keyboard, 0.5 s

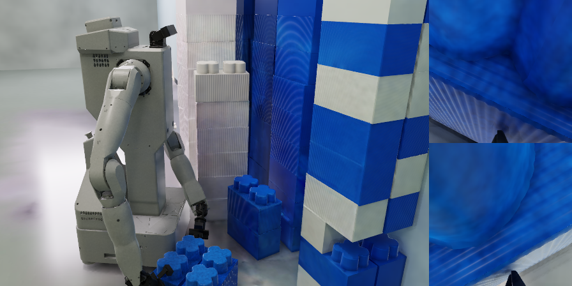R -215 1160 1309, 46 75 48, 55 19 -82, 0. L -87 1154 1606, -9 59 -80, -100 -7 6, 0. Camera 1268, 0 34 94, 100 0 0

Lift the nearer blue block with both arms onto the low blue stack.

R> a10 r40 w6 e1 L> a1 r41 w4 k1 j1
